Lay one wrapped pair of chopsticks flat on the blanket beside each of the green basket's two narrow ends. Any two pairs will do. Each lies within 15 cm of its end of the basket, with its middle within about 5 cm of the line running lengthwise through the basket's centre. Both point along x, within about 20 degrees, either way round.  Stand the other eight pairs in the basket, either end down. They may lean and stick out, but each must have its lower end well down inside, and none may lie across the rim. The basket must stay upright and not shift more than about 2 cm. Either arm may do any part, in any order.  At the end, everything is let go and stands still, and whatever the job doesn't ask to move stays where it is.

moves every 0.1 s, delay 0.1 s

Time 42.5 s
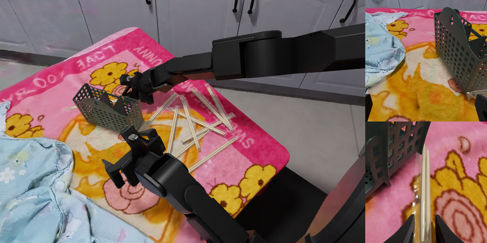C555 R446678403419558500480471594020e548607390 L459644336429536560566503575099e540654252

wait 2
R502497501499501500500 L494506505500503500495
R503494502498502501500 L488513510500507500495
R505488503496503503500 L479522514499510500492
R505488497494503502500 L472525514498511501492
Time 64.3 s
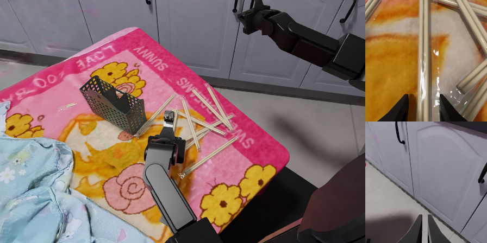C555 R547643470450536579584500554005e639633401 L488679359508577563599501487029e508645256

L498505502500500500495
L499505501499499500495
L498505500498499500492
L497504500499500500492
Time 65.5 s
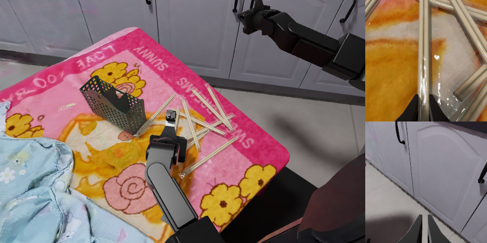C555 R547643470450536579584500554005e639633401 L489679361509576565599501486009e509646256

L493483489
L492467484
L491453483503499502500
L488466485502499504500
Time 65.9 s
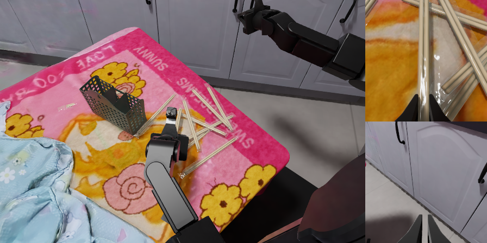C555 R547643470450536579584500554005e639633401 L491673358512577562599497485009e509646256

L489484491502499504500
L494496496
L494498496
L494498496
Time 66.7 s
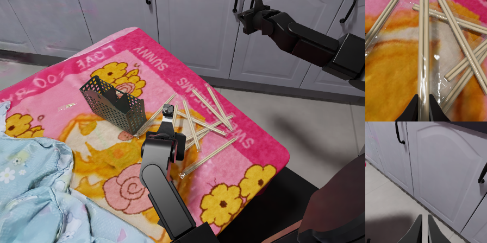C555 R547643470450536579584500554005e639633401 L488667355509577564599500486009e508644253

L500499500
hold
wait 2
L496492502498503503500
L493484504497506507500
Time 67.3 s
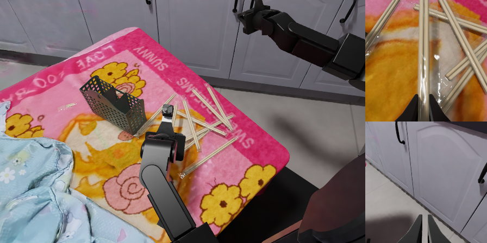C555 R547643470450536579584500554005e639633401 L488667355509577563599500486009e506644253

L486472511497511511500
L483465518497514514500
L478467521495514514500
L477472520494513513500
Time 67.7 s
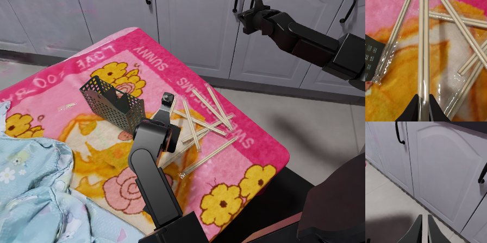C555 R547643470450536579584500554005e639633401 L483657358505582557595514472009e497638258

L472477521493512514500e454461526
L471479520492512513500e455456526
L468479518490512514500
L468479521491511513500
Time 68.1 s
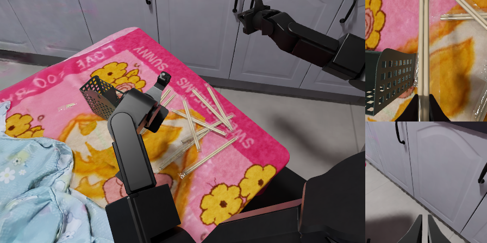C555 R547643470450536579584500554005e639633401 L473647365498587549584528454009e481624268

L470480523491511513500
L468479523490510513500e472448534
L470477524490510512500e475445536
L468476521489511514500
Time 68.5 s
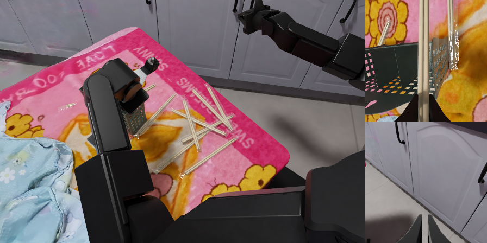C555 R547643470450536579584500554005e639633401 L459639370488591539570536438009e470608279

L467478520489509513500
L473479522489509512500
L474476522489509512500e495448540
L474474519488508512500e498443538
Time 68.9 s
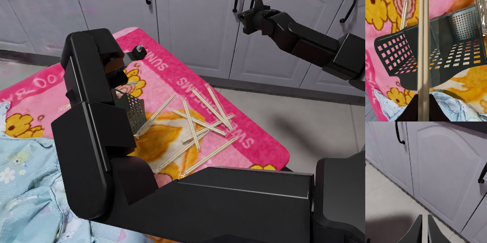C555 R547643470450536579584500554005e639633401 L446630376475593528553537424009e466590291

L471472514486507514500
L476472516487507512500
L481475516487507512500
L483474515486507512500e518440539
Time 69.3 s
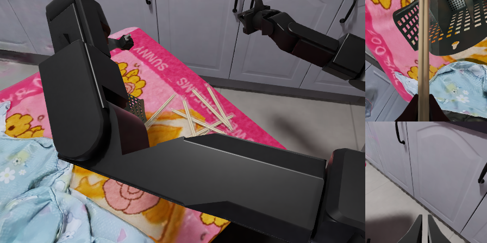C555 R547643470450536579584500554005e639633401 L434620380461591515538531413009e466571304

L483476512486507513500e524441540
L478475508484506517500
L481482506484506515500
L485488508484506514500
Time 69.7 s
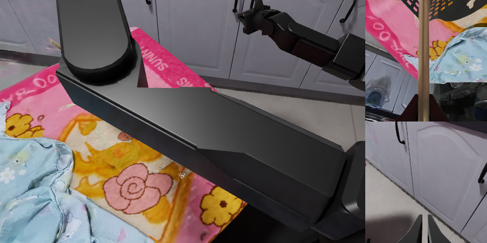C555 R547643470450536579584500554005e639633401 L427613383449586503525518405009e474553318

L488498508485507514500
L490506508485506514500
L497520505491503508500
L504532504496501504500
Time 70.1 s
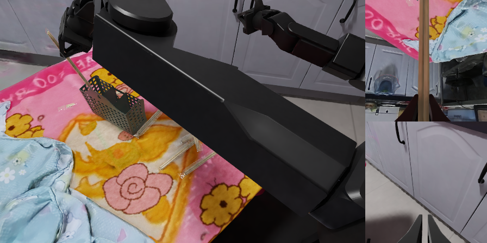C555 R547643470450536579584500554005e639633401 L422614385435576493514503401009e484551330

L509541502
L509537503
L509530505
L509525506
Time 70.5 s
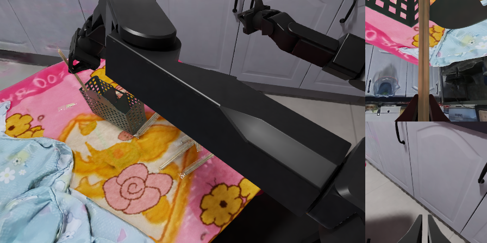C555 R547643470450536579584500554005e639633401 L423628384434574491514500401009e485560333

L510519507
L509515507
L507511508
L507510507
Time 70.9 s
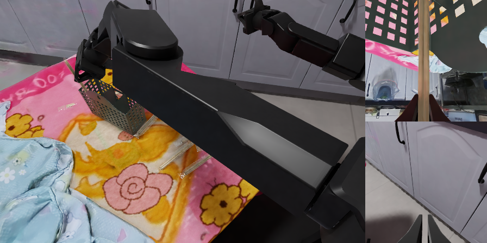C555 R547643470450536579584500554005e639633401 L424636385434575491514500401009e486565334

L507509506
L507507507
L506505507e509502508
L507506507
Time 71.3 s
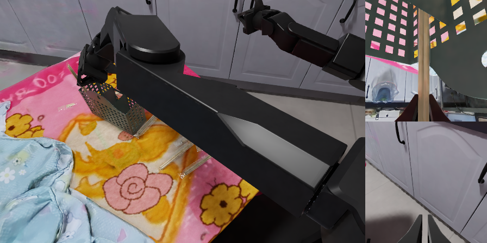C555 R547643470450536579584500554005e639633401 L425640385435575491514501401009e487568334

L504503506499501503500
L503503505
L503503504499501501517
L503500505499501501517
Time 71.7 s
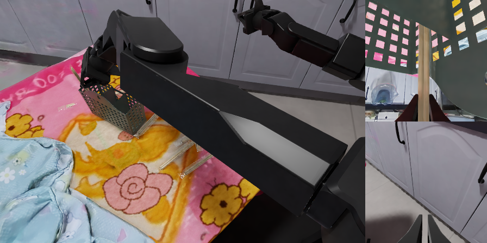C555 R547643470450536579584500554005e639633401 L426642385435576491515501401011e488569336

L503497506499501502512
L503497506
L504498506
L503498505
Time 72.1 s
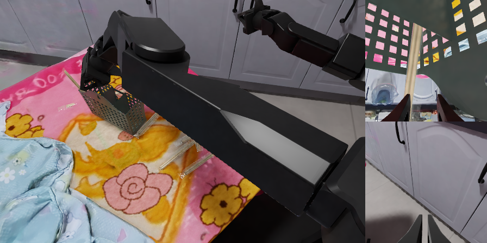C555 R547643470450536579584500554005e639633401 L426642385435575491515500401025e489569336

L503499504
L501499502
hold
hold
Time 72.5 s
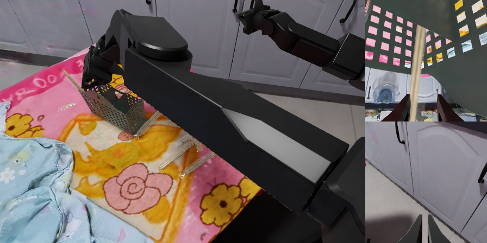C555 R547643470450536579584500554005e639633401 L427642386434575491514500401025e490569337

hold
hold
L508488502
L516477503501499499500
L525477511507495494500
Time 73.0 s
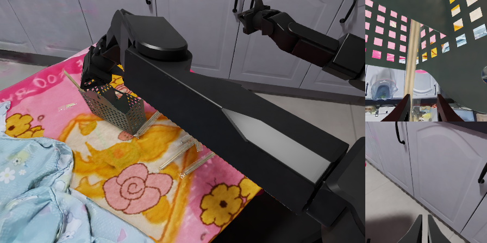C555 R547643470450536579584500554005e639633401 L429641386433573489515498401025e489569337

L520475511512490493500
L514489506513485492500
L513499505512484491500
L515509503511483490500
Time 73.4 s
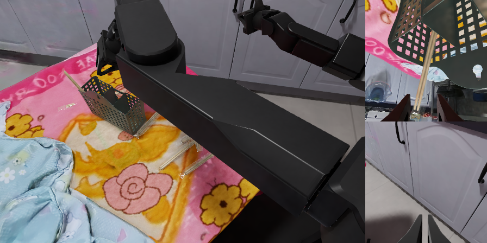C555 R547643470450536579584500554005e639633401 L439634392439579491527510404025e486567334

L519517504510483490500
L522518507511484490500
L524516508511484491500
L528516509511485491505
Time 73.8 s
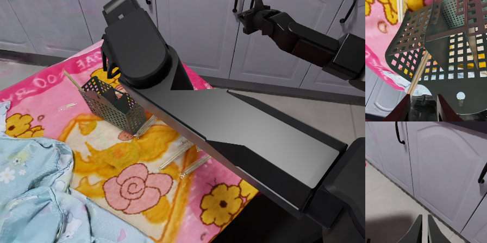C555 R547643470450536579584500554005e639633401 L445639393449585489550519416025e484574331

L528517508510485490505e496522491
L528514508510486491500e496521491
L521509504507486496500
L527513503508485492500
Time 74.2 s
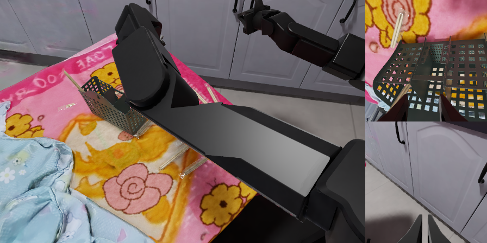C555 R547643470450536579584500554005e639633401 L457645398461591491570523432029e484583329

L527513501508484492500
L526510501509484492500
L526508501509485492500e494515486
L527507500508485492500e491502488
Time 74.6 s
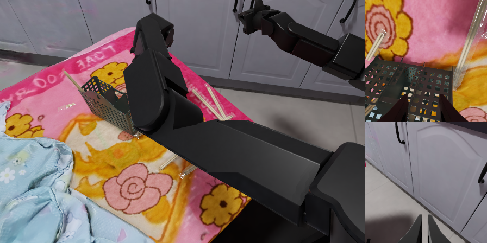C555 R547643470450536579584500554005e639633401 L471651399474596493586520454029e485594326

L520505496505486498500
L522505496505485496505
L528507495505485494505
L527509493504485495500
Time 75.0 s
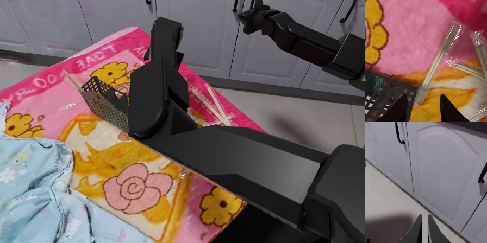C555 R547643470450536579584500554005e639633401 L482653400484599496597515479032e484596323

L526508492504486495500
L525509492503485494500
L524510491503484494500
L520514491502484494500
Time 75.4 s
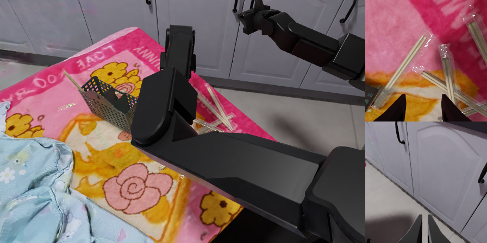C555 R547643470450536579584500554005e639633401 L493657399492600499600508504034e485600322

L518516492502485494500e500507496
L510510495501491496500e497496499
L500508496500499501500
L492505500
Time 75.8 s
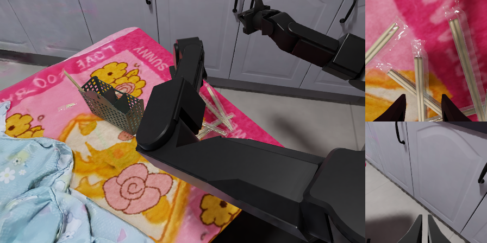C555 R547643470450536579584500554005e639633401 L501664397500600499598500520034e486604321

L493508498e496490502
L493510497500497500500e495488503
L487507497499498503500
L487502499
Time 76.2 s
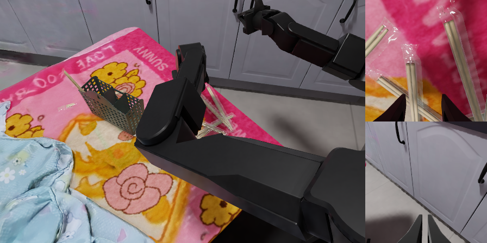C555 R547643470450536579584500554005e639633401 L503669397501600500598499521034e486603322

L490504499
L493505499e497489503
L493506498e497488504
L488500499500500504500
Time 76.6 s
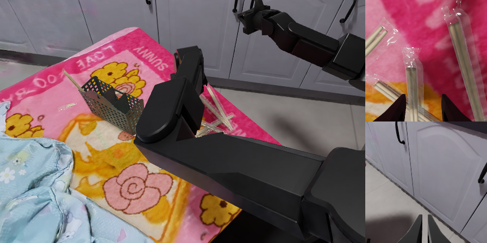C555 R547643470450536579584500554005e639633401 L503672396503600500598498522034e486602323

L489495501
L492496500
L493495501
L493495501
L492495500
L494496501
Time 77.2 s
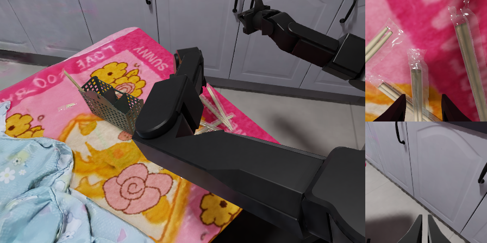C555 R547643470450536579584500554005e639633401 L501672397500600500598500522034e486600324

L495498499
L496500498
L497500498
L498500499
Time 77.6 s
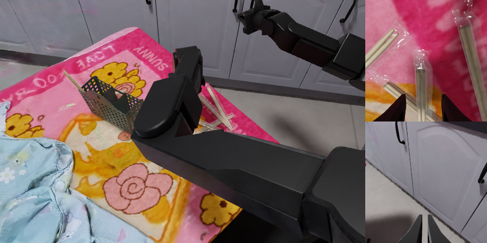C555 R547643470450536579584500554005e639633401 L500671397500600500598500522034e486600324

hold
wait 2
L501504498
L501508496
L502514494499499500500
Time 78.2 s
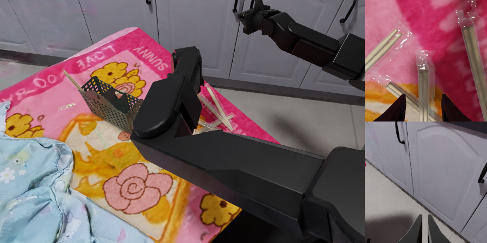C555 R547643470450536579584500554005e639633401 L499671397499600501597500522034e486600323

L502518493
L504522493e504504502
L504523493e505503504
L501517496
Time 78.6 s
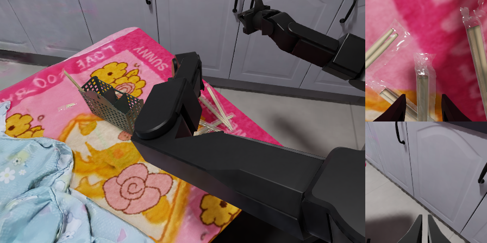C555 R547643470450536579584500554005e639633401 L500676395500600501597500523034e486601323

L502513500
L503510499
L505510498
L507509498499500498495
